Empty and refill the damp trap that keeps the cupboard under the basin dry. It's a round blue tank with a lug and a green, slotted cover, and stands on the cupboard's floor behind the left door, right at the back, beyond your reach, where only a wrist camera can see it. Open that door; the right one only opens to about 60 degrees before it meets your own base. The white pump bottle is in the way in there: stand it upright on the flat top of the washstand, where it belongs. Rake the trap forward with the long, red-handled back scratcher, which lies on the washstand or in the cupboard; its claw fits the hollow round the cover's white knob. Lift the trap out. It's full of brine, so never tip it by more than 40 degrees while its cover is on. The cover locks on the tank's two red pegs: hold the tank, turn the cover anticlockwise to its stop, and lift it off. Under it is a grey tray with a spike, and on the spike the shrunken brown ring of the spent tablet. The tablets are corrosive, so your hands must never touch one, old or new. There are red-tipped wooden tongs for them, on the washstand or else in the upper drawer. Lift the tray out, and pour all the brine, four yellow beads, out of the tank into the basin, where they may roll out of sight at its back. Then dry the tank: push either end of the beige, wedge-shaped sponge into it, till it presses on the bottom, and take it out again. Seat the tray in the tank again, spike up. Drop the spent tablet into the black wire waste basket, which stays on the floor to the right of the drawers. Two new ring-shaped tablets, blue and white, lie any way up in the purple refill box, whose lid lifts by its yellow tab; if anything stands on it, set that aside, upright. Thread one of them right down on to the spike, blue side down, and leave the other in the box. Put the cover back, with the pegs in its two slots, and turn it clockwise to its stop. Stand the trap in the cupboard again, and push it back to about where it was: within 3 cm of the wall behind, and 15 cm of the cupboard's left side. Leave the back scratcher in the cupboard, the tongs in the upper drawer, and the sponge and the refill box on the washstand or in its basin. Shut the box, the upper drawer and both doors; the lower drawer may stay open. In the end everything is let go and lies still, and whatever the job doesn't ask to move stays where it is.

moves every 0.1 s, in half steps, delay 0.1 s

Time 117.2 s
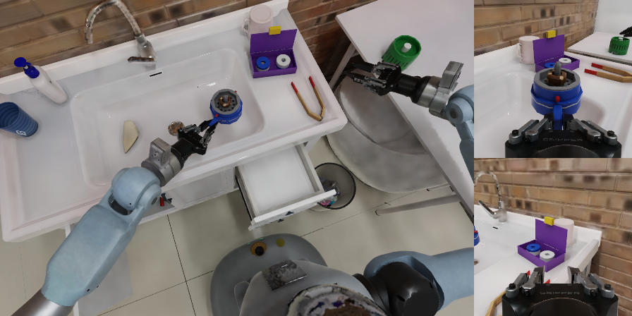C573 R578660372425533557560499580036e671661251 L485678336548544576584502445014e402647203

R425492467502490501500e498482514
R449498477500492500500
R451494478500492500500
R441492476500490500500
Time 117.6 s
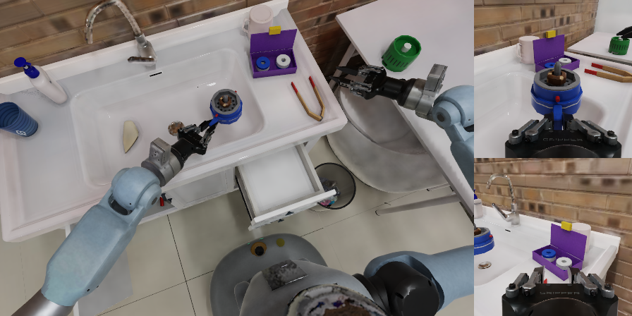C573 R567659368421532553555499583036e671658253 L485678336548544576584502445014e402647203

R427492468502488501500
R453494478502492501500
R452496476500492500500
R439494475500492500500
